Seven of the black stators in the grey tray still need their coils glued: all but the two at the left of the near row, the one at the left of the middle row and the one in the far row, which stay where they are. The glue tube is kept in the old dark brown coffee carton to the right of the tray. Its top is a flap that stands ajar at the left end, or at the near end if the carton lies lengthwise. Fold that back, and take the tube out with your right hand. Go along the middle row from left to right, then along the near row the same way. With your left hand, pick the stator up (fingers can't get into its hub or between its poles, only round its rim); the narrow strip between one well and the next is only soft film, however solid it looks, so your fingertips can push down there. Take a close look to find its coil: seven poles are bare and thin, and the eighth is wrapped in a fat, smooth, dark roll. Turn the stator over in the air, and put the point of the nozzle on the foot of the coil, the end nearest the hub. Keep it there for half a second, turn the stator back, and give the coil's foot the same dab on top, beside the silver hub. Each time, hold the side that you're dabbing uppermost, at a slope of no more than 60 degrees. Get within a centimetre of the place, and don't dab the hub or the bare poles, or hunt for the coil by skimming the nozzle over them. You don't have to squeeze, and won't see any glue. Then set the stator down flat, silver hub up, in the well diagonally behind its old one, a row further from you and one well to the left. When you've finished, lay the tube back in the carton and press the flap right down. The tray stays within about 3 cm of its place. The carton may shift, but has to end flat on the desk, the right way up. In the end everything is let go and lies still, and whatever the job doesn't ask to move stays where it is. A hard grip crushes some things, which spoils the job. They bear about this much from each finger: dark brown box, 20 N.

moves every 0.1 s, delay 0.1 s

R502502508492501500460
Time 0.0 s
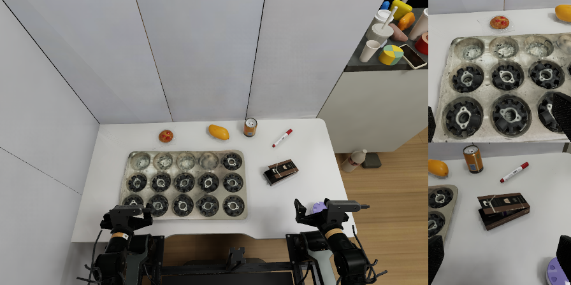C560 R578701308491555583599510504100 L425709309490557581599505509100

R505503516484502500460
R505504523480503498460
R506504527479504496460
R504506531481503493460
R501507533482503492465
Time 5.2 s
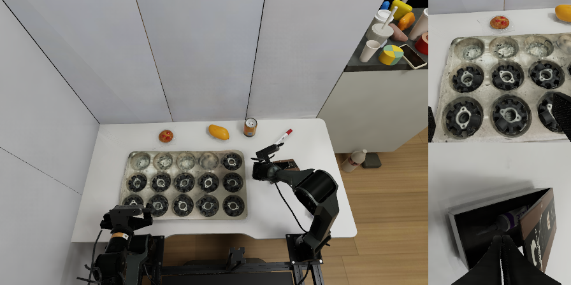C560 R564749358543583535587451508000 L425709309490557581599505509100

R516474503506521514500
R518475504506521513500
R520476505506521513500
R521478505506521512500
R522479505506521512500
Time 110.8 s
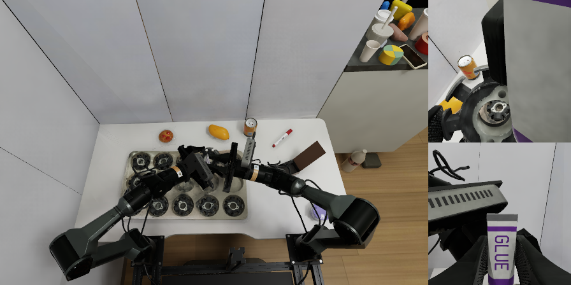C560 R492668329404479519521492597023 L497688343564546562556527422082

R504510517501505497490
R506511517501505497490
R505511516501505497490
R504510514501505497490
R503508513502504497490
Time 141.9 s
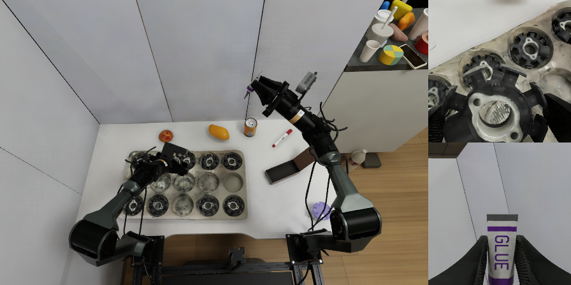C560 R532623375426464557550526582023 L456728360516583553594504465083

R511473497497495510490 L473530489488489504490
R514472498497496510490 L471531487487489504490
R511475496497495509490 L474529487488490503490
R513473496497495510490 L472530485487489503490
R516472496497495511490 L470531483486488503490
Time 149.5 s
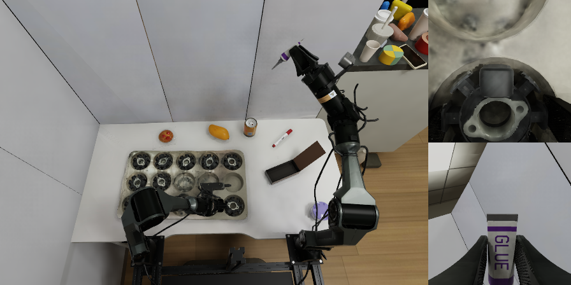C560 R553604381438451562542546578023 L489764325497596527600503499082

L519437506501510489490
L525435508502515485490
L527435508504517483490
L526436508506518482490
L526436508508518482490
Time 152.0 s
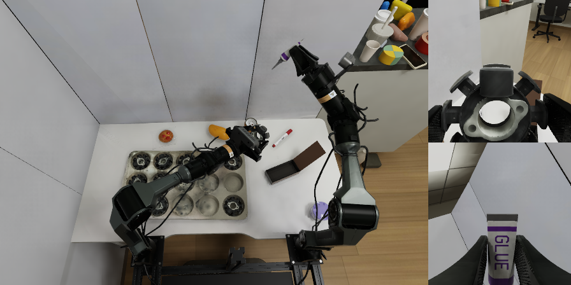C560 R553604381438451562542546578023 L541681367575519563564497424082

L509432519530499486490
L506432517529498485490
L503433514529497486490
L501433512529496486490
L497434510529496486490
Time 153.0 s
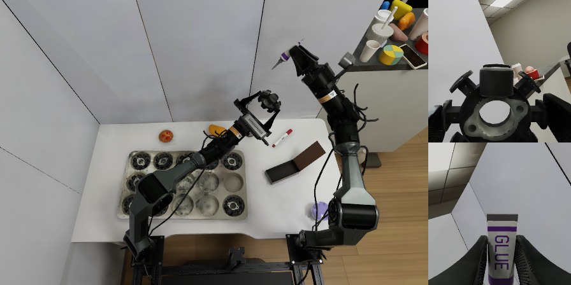C560 R553604381438451562542546578023 L546653381569461562573532439082

L481445497528491486490
L480447495527491486490
L477449492527490486490
L476452491527489486490
L476457490524490487490
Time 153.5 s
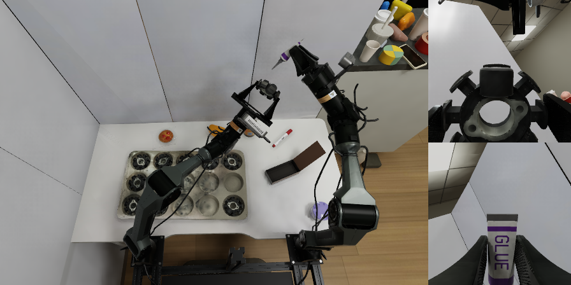C560 R553604381438451562542546578023 L543643382557436552582540459082

L477462489521491488490
L480466489516494490490
L483469489513495491490
L486472490509497493490
L487475490507498494490
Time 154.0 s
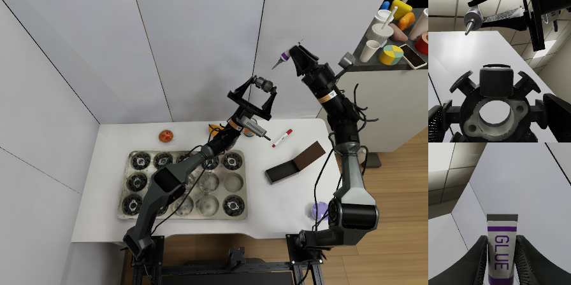C560 R553604381438451562542546578023 L539639382549425544587540472082

L488476491506499495490
L489476491505499495490
L489477491505499495490
L489477491505499495490
L490479492504499495490
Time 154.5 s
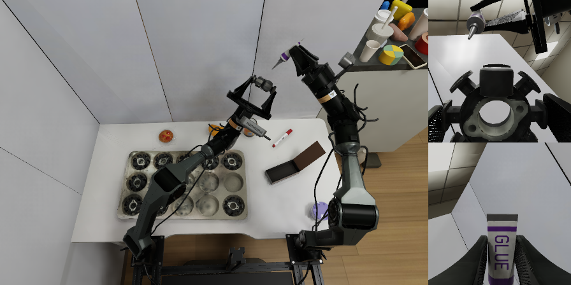C560 R553604381438451562542546578023 L539637381548424543588540474082

L492483494503499496490
L494488496502500497490
L497494498
hold
L501502501
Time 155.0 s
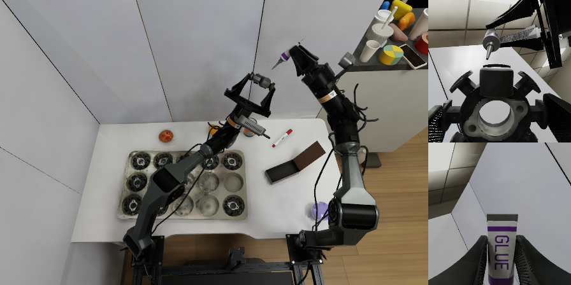C560 R553604381438451562542546578023 L536633379545420540589538476082

L501502501
L501502501
L501502500
L501502500
L501502500
L501502500
hold
L501502500
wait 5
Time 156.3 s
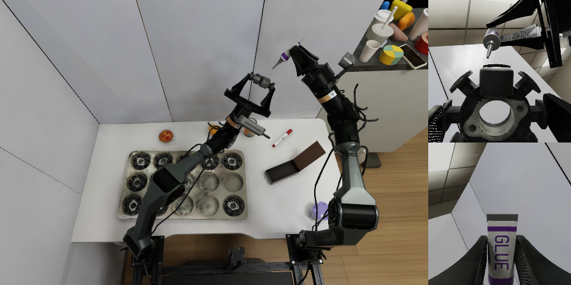C560 R553604381438451562542546578023 L536633379545420541589538475082

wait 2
R499508504
R498514507
R498513507
R496512503
R495512500
R494512498
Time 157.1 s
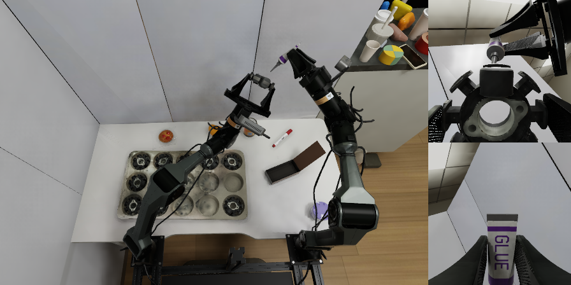C560 R552609383439453563544546577023 L536633379545420541589538475082

R496506497
R496502493
R495500491503498500490
R496499492
R495500492
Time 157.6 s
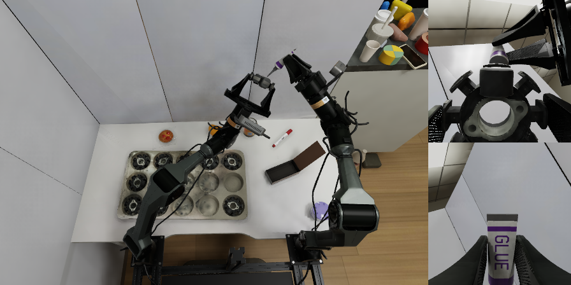C560 R551613382438453563544546577023 L536633379545420541589538475082

R496501492
R496500492
R497499494
R497498495
R497498496
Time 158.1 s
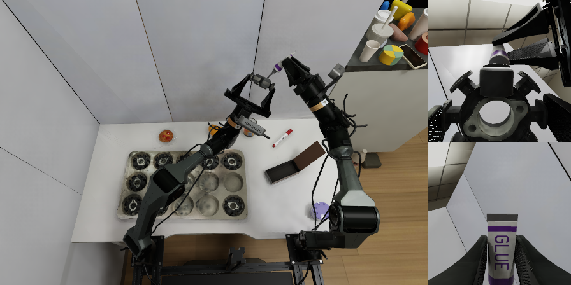C560 R550613381439453563544546577023 L536633379545420540589538475082

R497498496
R497498496
R497498496
R498498496
R498498497
R498499497
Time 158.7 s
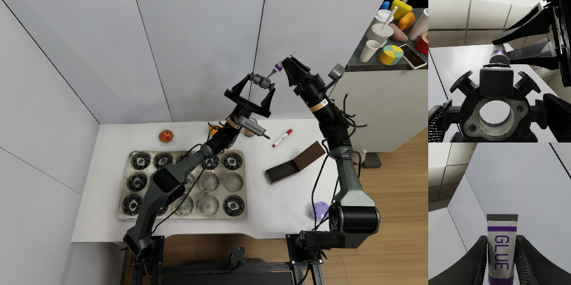C560 R550613381439452563544545578023 L536633379545420540589537475082

R498499498
R498499498
R498499498
R499499498
R499500499
R499500499
R499499499
R499500499
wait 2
R504489503505503498490 L499500504495499503490
R508479506510506496490 L498499506492499506490
R506478508513508492490 L495501508486498509490
R505486513513511490490 L490502507484498510490
R502498514510512489490 L486504503482499511490
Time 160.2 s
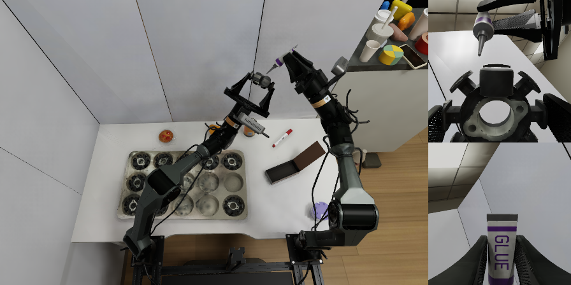C560 R549605378436446555546531583023 L536634382552432552586542471082

R499505512509512489490 L484506501482499511490
R494510507507510489490 L482511497482499511490
R491514503506509489490 L480515495482499510490
R487520499504508489490 L479519492481500510490
R484523494504507489490 L478521489482500510490
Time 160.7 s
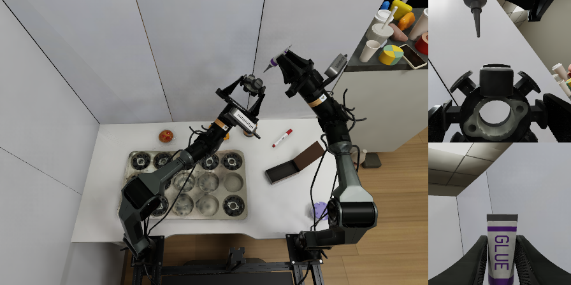C560 R543608376432448552553514583023 L530641381561460569578547458082

R482523490503505489490 L477522487483500509490
R482524488503504490490 L477523485484500508490
R482525488502503490490 L478523484486500507490
R482526488502503491490 L479522483487500507490
R482527489501503491490 L479521482488501506490
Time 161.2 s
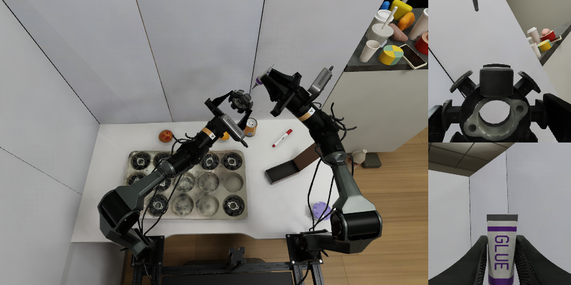C560 R532616366425454547552503586023 L521653375565489576571545446082

R481527489501502491490 L480521482489501506490
R481527489501501492490 L480521481489501506490
R482528489500501492490 L481521480490501506490
R482529489500501492490 L481521480491501505490
R482529490500500492490 L482521480491501505490
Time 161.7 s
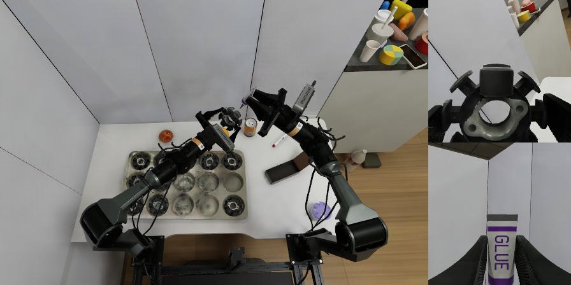C560 R521627354417461540545497589023 L512666365566513574565539435082

R482530491500500492490 L482520480492501505490
R481531491500500492490 L483520480492501505490
R481532491500499491490 L483520480492501505490
R481532492500499491490 L484520480492501505490
R481533492500499491490 L485520479493502504490
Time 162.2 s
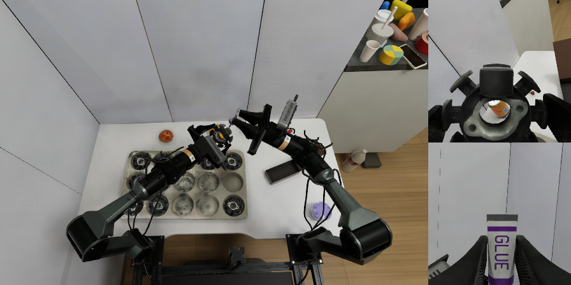C560 R512637346411468532536493593023 L505676356565530570561534429082

R481534492500499492490 L485520480493502504490
R482535493500498492490 L485519480494502504490
R482535494499498491490 L485519481494501504490
R481536495499498491490 L486518482494501504490
R481538497498498491490 L487516483494501503490
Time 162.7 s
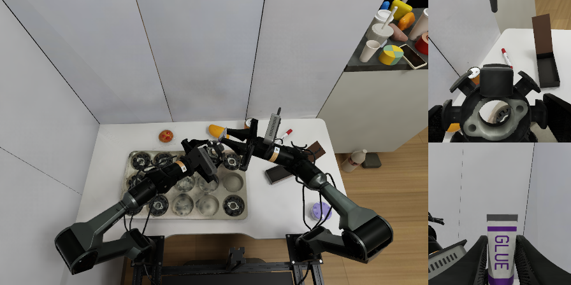C560 R504647337406474523526491596023 L499685346564543563557528423082

R487531503498501492490 L491511489497500502490
R491526509499503494490 L496504496
R493524513500504496490 L500498502
R493526515500505496490 L501496503503500499490
R494525516499505497490 L502496503503500499490
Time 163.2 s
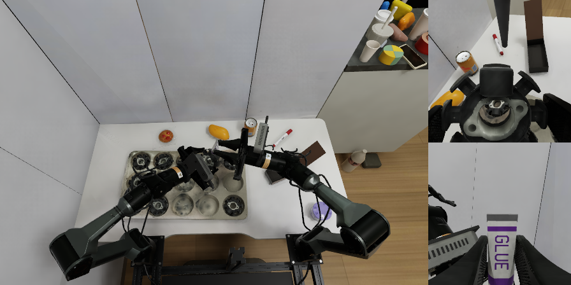C560 R499656334404479518521490597023 L496689343563548561556525421082

R497518515499506498490 L502495503503501499490
R498517515499506498490 L502495503503500499490
R498516515499506498490 L502496503503500499490
R498518515499505497490 L501496503
R498516515499505497490 L501497502
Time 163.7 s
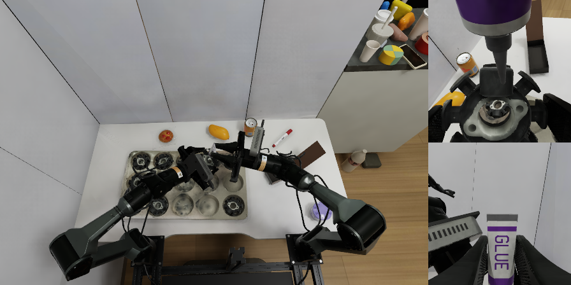C560 R497660334404479519521490597023 L496688343564547561556527422082

R501515516499505497490
R504515517499505497490
R505515518499505498490
R505514518499505497490
R503513517499506497490
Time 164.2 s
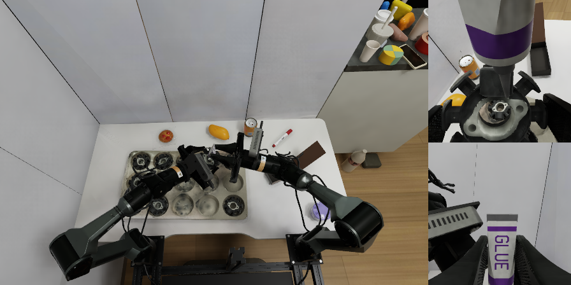C560 R497662335404478518520490597023 L496688343564546562556527422082

R503511516499506497490
R502511515499506497490
R502510515499505497490
R502510515499505497490
R502509514499505497490
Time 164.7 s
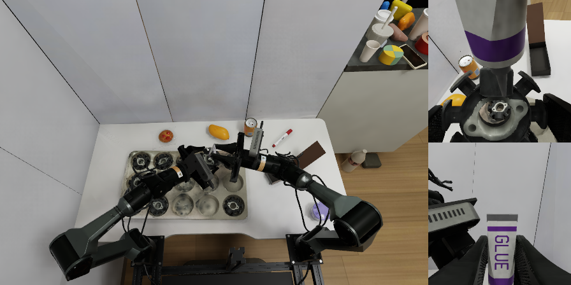C560 R498663336404479519522490597023 L497688343564546562556527422082

R502506510499504498490
R501504507499503498490
R501504506499502498490
R501504505
R501503504
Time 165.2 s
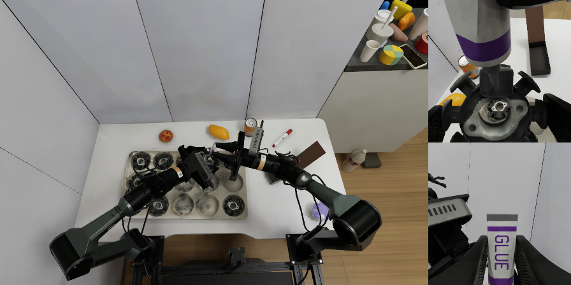C560 R498664337404480521523490597023 L497688343564546562556527422082

R501502504
R501502503
R501501503
R500501502
R500501502
R500502502
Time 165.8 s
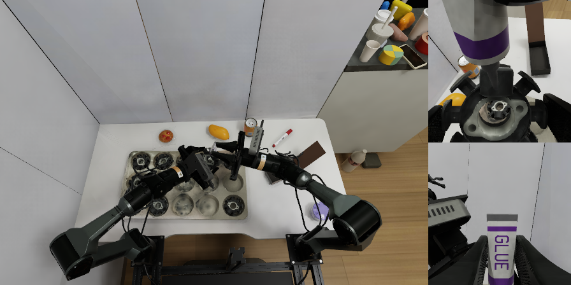C560 R498663338404480521523491597023 L497688343564546562556527422082

R500502501
R500502501
R500502501
R500502501
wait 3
R502486498
R504472496
R504473495
R508466498499500503490 L498509504499501505490
R511460501497500506490 L495519509499501509490
R510457496496497507490 L494523510498501511490
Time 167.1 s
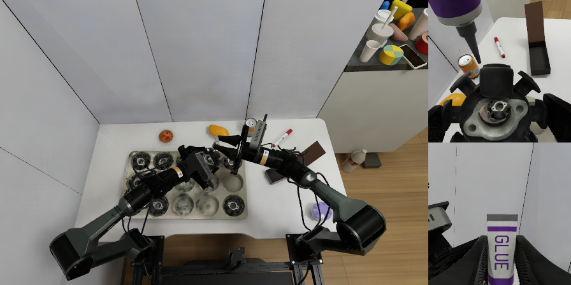C560 R501658344406485530532490594023 L496689344563547562555529422082

R511457499496497510490 L492532512496501514490
R512460504495498511490 L490538513495502517490
R514461508494499512490 L487542513494503518490
R515461510493499512490 L485544512494504519490
R515463511492498512490 L484544510493505519490
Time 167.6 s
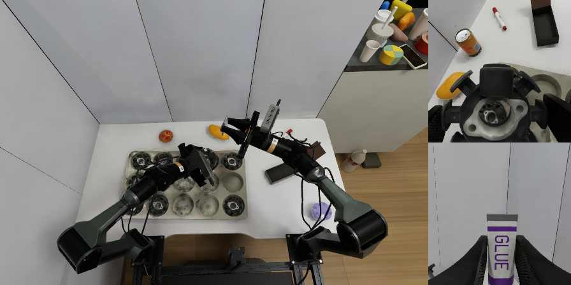C560 R508646353410479539540499592023 L491702349553562558546536419082

R516464511492498513490 L483543509492505518490
R516465509493498513490 L482543507490506517490
R516465508494498512490 L481543505489506516490
R517464507494497513490 L479543502489507516490
R519463507494497513490 L478543500488507515490
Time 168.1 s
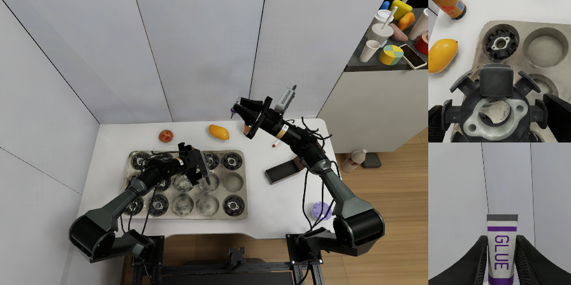C560 R518636365417473548547512587023 L484718353542577548532536413082

R519464505495497514490 L477543498487508515490
R519464504495497514490 L477542496486509514490
R520463503496497513490 L477540493486509512490
R522462503496496514490 L478537491485509510490
R516467499497495512490 L483530490487507508490
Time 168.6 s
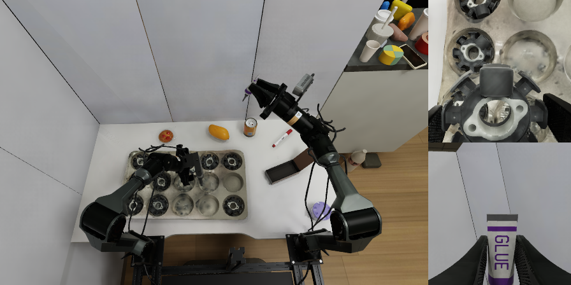C560 R532624375426466557551526582023 L474733353532590531516527405082

R515468497497495512490 L483529488486508507490
R517467497497495513490 L481530486485508507490
R514469495498495512490 L483527486486508506490
R516468494499495512490 L484529485486508504490
R518466494499495513490 L484532484485508503490
